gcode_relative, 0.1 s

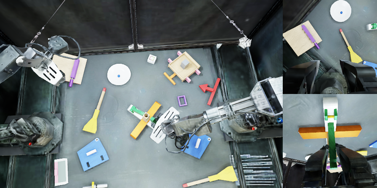R 4 -61 101, 26 29 -92, -76 65 -1, 13. L 174 298 277, 16 -16 -97, -72 -69 -1, 43. Camera -160 -4 981, 32 -1 -95, -7 -100 -1

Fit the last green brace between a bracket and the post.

T1 G91 G1 X-0.3 Y-0.4 Z-0.2 A0.0 B0.0 C0.0 S0.0
T2 G91 G1 X0.0 Y0.0 Z0.0 A0.0 B0.0 C0.0 S42.7
